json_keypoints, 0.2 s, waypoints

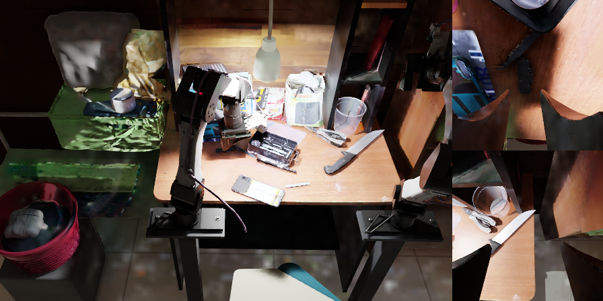R 274 -348 314, 84 3 -55, 1 -100 -3, 87. L 304 205 36, 4 -10 -99, -99 -13 -3, 37. Camera -697 184 1033, 70 1 -72, 2 -100 0
{"right": {"points": [174.0, -351.4, 380.2, 273.6, -294.9, 315.6, 275.0, -401.9, 312.9]}, "left": {"points": [298.8, 216.5, 155.4, 275.7, 200.9, 35.2, 332.1, 208.2, 36.9]}}

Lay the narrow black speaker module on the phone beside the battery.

{"right": {"points": [174.0, -351.4, 380.4, 273.6, -294.9, 315.9, 275.1, -401.8, 313.2]}, "left": {"points": [300.5, 215.9, 148.2, 277.1, 201.3, 27.9, 334.0, 209.2, 29.6]}}
